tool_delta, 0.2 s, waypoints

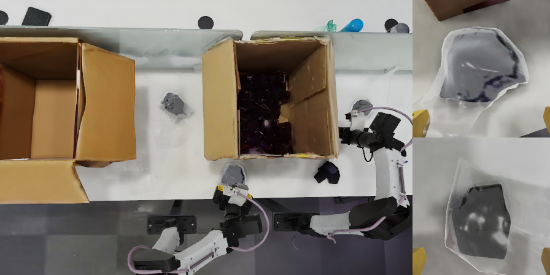R 612 913 93, -1 96 27, 100 0 1, 94. L 156 923 -148, 17 79 58, 96 0 -27, 94. Camera 984, 5 100 8, 100 -5 0

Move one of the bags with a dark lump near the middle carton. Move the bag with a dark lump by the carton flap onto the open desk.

R500501504499500502500 L506494511503503500500
